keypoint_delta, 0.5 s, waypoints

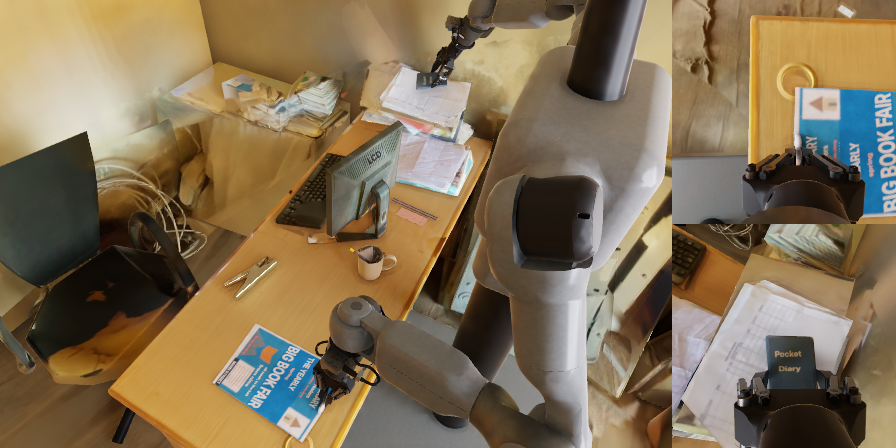R 338 800 1465, -33 90 30, 6 -30 95, 66. L -29 1012 406, -22 96 -16, -85 -11 51, 9. Camera 1024, 0 72 69, 100 0 0

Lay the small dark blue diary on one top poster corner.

R499497500498497508498501496 L499499501506501495495499502
